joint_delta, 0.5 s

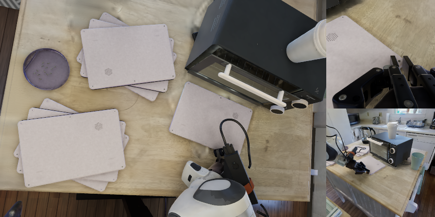R joints 9 16 -22 -159 -124 132 -3, 349 -228 26, 33 -76 -55, -92 -40 0, 15. Camera 454 202 735, 7 -26 -96, -3 -97 26

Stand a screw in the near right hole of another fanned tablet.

R454340454460554645301499
